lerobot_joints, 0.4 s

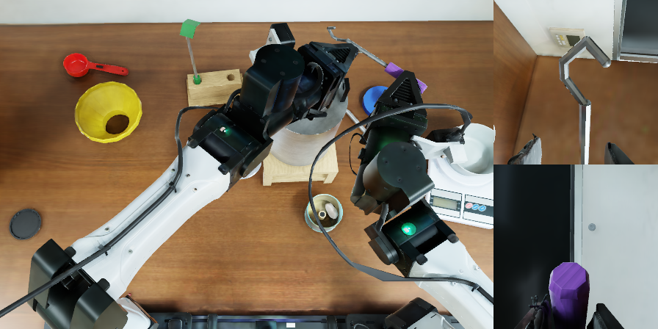R joints 31 62 43 20 51 90, 351 -190 369, 94 -33 2, 2 0 -100, 15. L joints -41 94 84 -2 6 -87, 394 -106 371, 66 -71 -23, 17 -16 97, 35. Camera 30 33 898, 35 1 -94, 1 -100 -1
{"right_j1.pos": 31.2, "right_j2.pos": 61.9, "right_j3.pos": 43.4, "right_j4.pos": 19.7, "right_j5.pos": 50.6, "right_j6.pos": 89.7, "right_grip.pos": 16, "left_j1.pos": -40.9, "left_j2.pos": 94.2, "left_j3.pos": 83.6, "left_j4.pos": -2.5, "left_j5.pos": 6.3, "left_j6.pos": -87.3, "left_grip.pos": 37}

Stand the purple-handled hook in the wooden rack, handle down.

{"right_j1.pos": 31.2, "right_j2.pos": 61.9, "right_j3.pos": 43.4, "right_j4.pos": 19.7, "right_j5.pos": 50.6, "right_j6.pos": 89.7, "right_grip.pos": 0, "left_j1.pos": -41.3, "left_j2.pos": 97.7, "left_j3.pos": 88.2, "left_j4.pos": -3.1, "left_j5.pos": 5.8, "left_j6.pos": -87.1, "left_grip.pos": 36}
